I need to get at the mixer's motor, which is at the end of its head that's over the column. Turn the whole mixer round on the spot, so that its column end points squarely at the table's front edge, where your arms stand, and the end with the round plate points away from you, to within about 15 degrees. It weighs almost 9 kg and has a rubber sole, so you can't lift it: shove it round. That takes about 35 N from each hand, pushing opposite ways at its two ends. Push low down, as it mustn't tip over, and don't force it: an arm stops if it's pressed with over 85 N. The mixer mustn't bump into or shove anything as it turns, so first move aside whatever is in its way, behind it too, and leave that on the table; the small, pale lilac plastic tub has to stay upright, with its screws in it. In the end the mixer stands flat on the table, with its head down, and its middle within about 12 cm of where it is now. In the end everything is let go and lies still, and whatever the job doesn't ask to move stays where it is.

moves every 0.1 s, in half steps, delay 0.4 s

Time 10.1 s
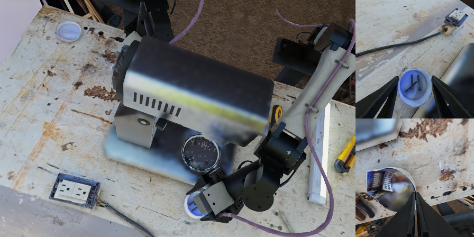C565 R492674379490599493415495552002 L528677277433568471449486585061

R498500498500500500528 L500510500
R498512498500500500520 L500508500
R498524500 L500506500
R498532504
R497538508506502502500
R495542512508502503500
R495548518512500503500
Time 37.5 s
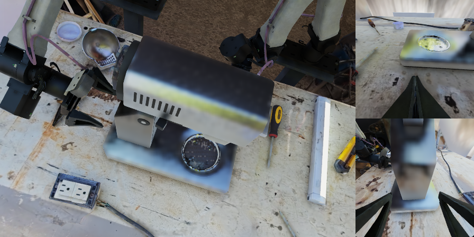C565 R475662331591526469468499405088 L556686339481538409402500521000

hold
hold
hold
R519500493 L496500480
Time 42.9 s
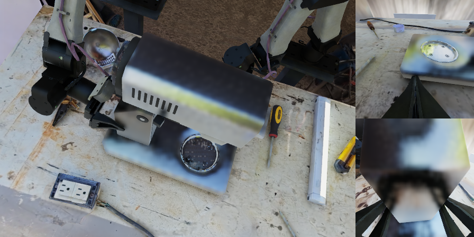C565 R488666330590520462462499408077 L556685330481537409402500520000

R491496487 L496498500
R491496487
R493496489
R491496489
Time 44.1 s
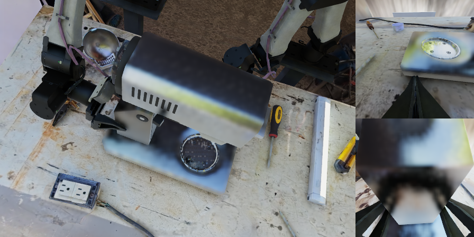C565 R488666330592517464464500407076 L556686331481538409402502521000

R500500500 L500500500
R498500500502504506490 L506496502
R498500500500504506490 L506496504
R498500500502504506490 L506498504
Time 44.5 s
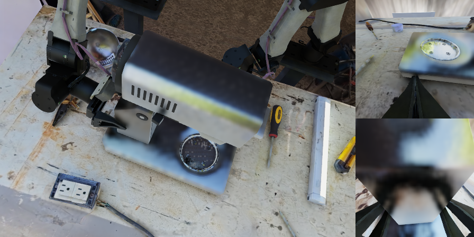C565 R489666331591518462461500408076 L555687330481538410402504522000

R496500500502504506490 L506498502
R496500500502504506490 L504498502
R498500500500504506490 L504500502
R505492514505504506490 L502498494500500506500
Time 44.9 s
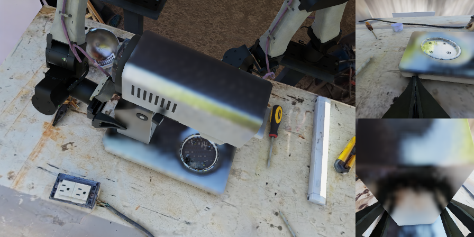C565 R489666331591517463462500408076 L556687330481538409402504522000

R510484529513504507490 L499496486499500512500
R516488551511512509490 L489496463499500510500
R520494570509518511490 L483500442500502506500
R500500500500500500490 L500500500500500500500
R500500500500500500490 L500500500
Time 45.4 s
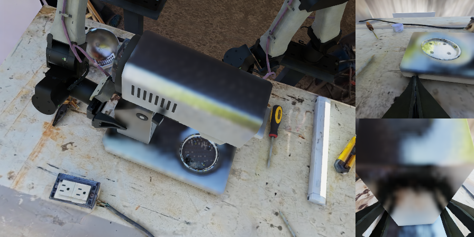C565 R489666331591517462462500408076 L556686330481537409402502521000

R499498490497490492490
R499498492498494494490
R497498492498496496490
R497498492
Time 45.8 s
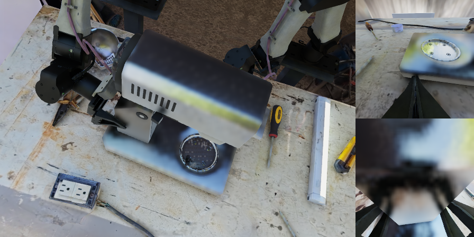C565 R489667331588522458457499410077 L556686330480537409402502522000

R497498492
R497498492
R497498492
R504488504500498494490 L497504492500502502500
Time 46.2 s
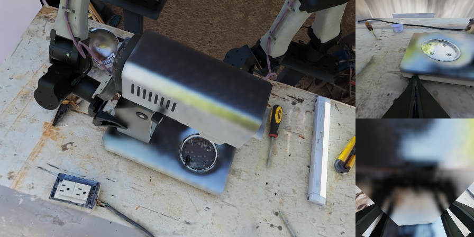C565 R489667331589521460460499409076 L556686330480537409402502522000

R511480519503496492490 L493506483500504504500
R515482537500504494490 L485506461
R519486558500510496490 L477504436
R500500500500500500490 L500500500500500500500
R500500500500500500490 L500500500
R498498496 L504496502
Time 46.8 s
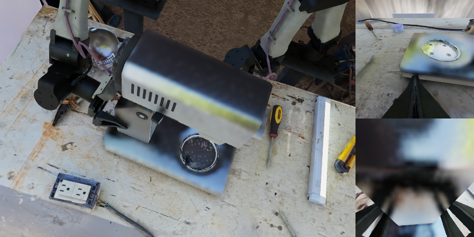C565 R489667331589520460459499409076 L556686330480537409402501522000

R498500496 L500496504
R498500496 L500498506
R498500496 L500500504
R498500496 L498500506
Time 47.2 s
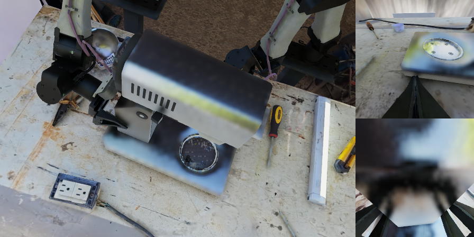C565 R490667331588521457457499410077 L557687330481537409402502521000

R498500496 L500502506
R487502515509502493490 L490498503496508504500
R477502534515504485490 L480494500487514509500
R470502550520506476490 L481494490487514511500
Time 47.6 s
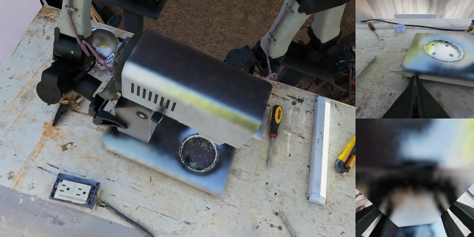C565 R490667331588521457457499410077 L557686329482536409402501520000

R463502565525508468490 L485502485492510505500
R451496588530510456490 L488500475496508506500
R439494611538512447490 L487496465498504506500
R500500500500500500490 L500500500500500500500
R500500500500500500490
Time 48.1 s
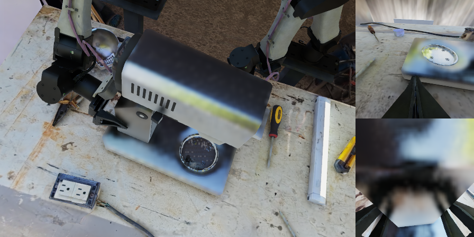C565 R490667331588519457456499410077 L556684329478530407402497522000

R492502495 L499504508
R494504496 L502504506
R498504496 L500504506
R498504496 L500506504
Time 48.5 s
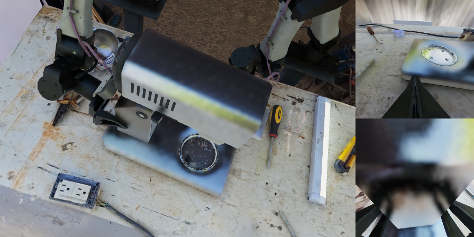C565 R490667331588517457456499410077 L556684329477529407403497523000

R498504496 L500506504
R498504496 L500506504
R498504496 L496504520503508492500
R498504496 L495502536505514488500
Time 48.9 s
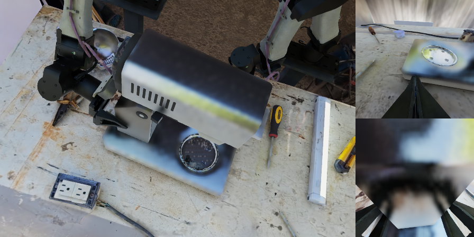C565 R490667331588517457456499410077 L556684329478528407402496521000

R498504498 L495514532503512490500
R498504496 L497526518503508492500
R498504496 L495526494502504494500
R498504496 L493522481502502494500
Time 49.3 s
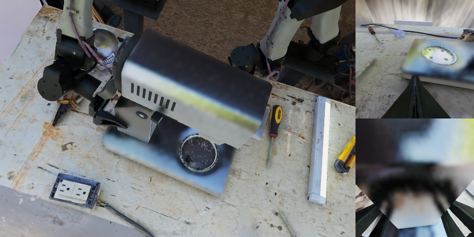C565 R490667331588517457456499410077 L556684331477529407403498524000

R485508515509504493490 L486510469500502500500
R474512530515506487490 L483504459500500502500
R464514545518508481490 L486504455500500504500
R455516563524508476490 L486502455500500506500
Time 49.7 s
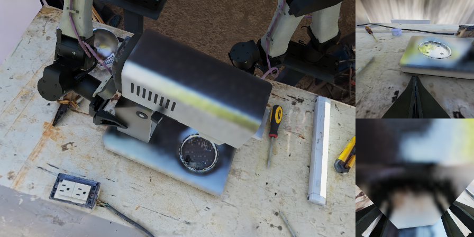C565 R490667331588517457456499410077 L556685333475530408403499526000

R443516584529510466490 L483494438499498510500
R429518607533512459490 L483484416497494516500
R429514605531512458490 L483484418497494516500
R500500500500500500490 L500500500500500500500
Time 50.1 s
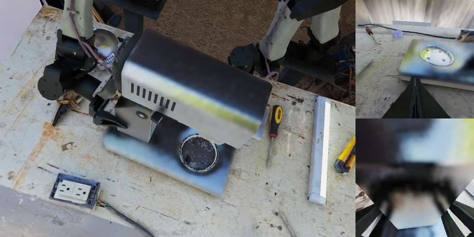C565 R490667331588516456456499410077 L555684329476528407403496524000

R500500500500500500490 L500500500500500500500
R488500503 L494490479498496506500
R490502501 L490484471497496508500
R494502502 L495494486
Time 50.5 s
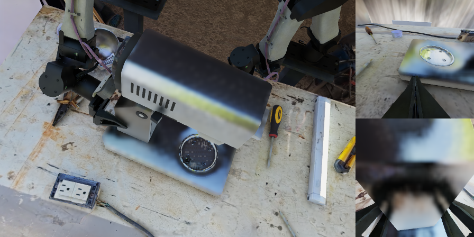C565 R490667331589514456456499410077 L555684330476529407403497524000

R494502502 L497498492
R494502502 L497498492
R494502504 L494508502508506497500
R494502504 L493520513517512491500
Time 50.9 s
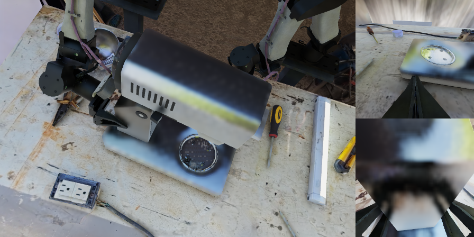C565 R490667331589513456456499410077 L555684330477529407403497523000

R494502504 L488516505517512491500
R494502504 L487512491513508493500
R497496508506502504490 L494512473508500495500
R501492514507500511490 L501510462504494498500
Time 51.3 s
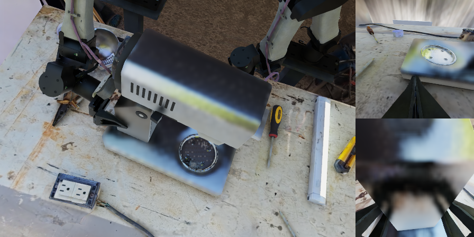C565 R490667331589513456456499410077 L555684329477530407403497523000

R505486518507498507490 L504506450504490500500
R508482525504496502490 L509506439502488502500
R512476531502494496490 L512504427502484504500
R515470535501492492490 L517502413502480504500
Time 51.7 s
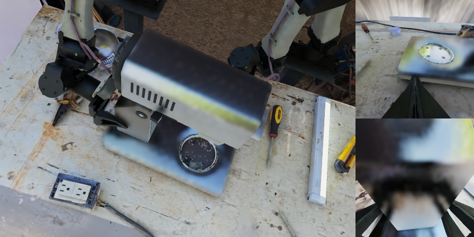C565 R490667331589514457456500410077 L554684329475534409403498526000

R522474556498500496490 L514502405502480504500
R530480575498506500490 L512502397502480504500
R543480590496512502490 L509502386500480506500
R500500500500500500490 L500500500500500500500
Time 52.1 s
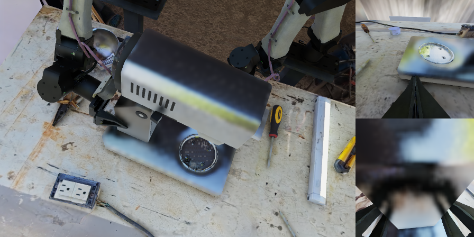C565 R490667331589517458457500410077 L554684329475534409403498526000

R500500500500500500490 L500500500500500500500
R499498490498492496490 L510506527
R497496492 L510506525
R497498490 L505500516
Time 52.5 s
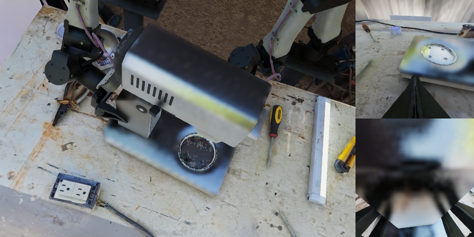C565 R490667336582522448447499415077 L554683327476534409403496524000

R497498490 L502496506
R497498490 L504498504
R497498490 L504498504
R497498490 L504498504
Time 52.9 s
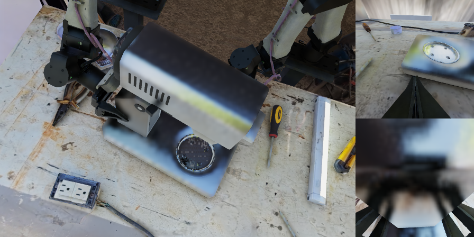C565 R490667336585520452451501413076 L555684329476536410403498525000

R497498490 L502498504
R497498490
R497498490
R497498490
R498498502496510502490 L501516510502512494500
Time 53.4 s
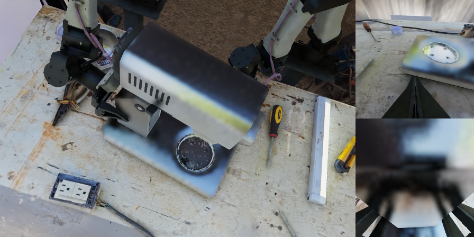C565 R490667336585520452451501413076 L556684329476535409403498524000

R499498514496518502490 L502528522503522490500
R499498514498516502490 L493524509503522492500
R499498514500512502490 L481514492502518494500
R504492520504506504490 L478506472500508498500
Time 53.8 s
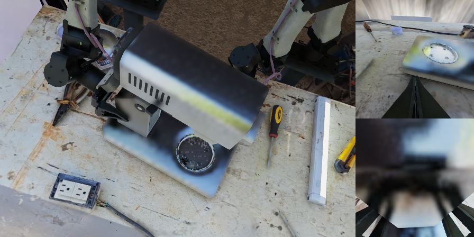C565 R490667336585520452451501413076 L556684330476535409403498524000

R508488525505504506490 L485502459498502502500
R514484529504502504490 L492502453498496502500
R517478534502500504490 L498506454498496500500
R521472538500498502490 L500506454500496500500
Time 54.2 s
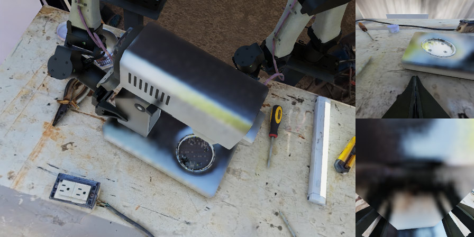C565 R490667336584518448448499415077 L556685331471536411405499530000

R527468542498496500490 L500506450498494502500
R500500500500500500490 L500500500500500500500
R500500500
R496504496 L500502506
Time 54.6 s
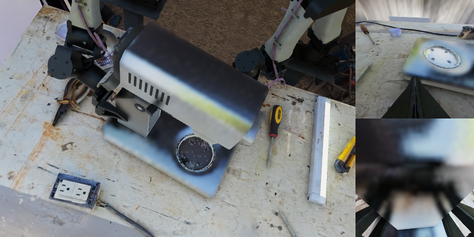C565 R491667336583519448447499415077 L556683326474534410404497527000

R496504496 L502504506
R496504496 L502504504
R496504496
R496504496
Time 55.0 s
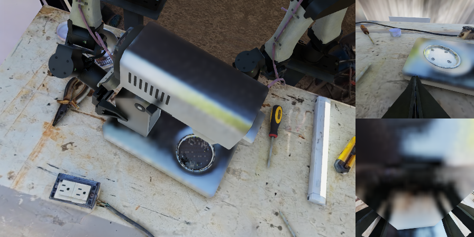C565 R491667336583519447447499415077 L556683326474534410404497527000

R496504496
R496504496 L499500518504508494500
R496504496 L497498536507516491500
R496504496 L495516532507516491500
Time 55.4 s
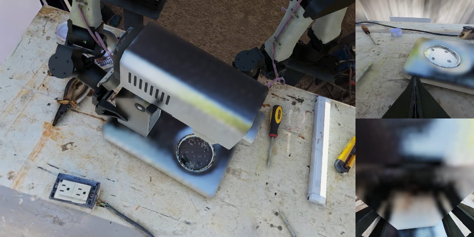C565 R491667336583519447447499415077 L556683326474534409404497526000

R496504496 L490536519504512494500
R496504496 L488540497504508494500
R496504496 L483530487502508496500
R500500500502498504490 L480506468500504502500
R505494506504494506490 L481494456498498506500
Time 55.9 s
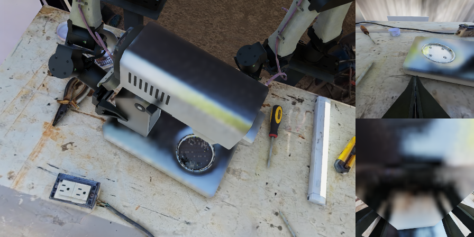C565 R491667336583519447447499415077 L556683330472535411405499530000

R509490511504492504490 L494498451498494504500
R513486517500490502490 L500504454498494502500
R516480521498490498490 L502504446498492502500
R522476528496486496490 L503500434496488504500
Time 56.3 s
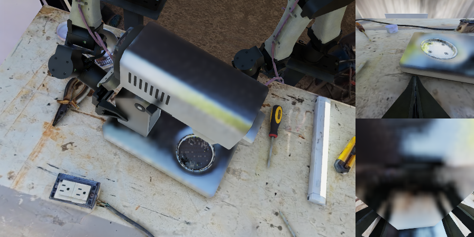C565 R491668336583520448447499415077 L555685328471536411405499530000

R533478545494494498490 L500500426496490504500
R543482562492502499490 L497500417496490504500
R556482579490508501490 L493500409496490504500
R500500500500500500490 L500500500500500500500
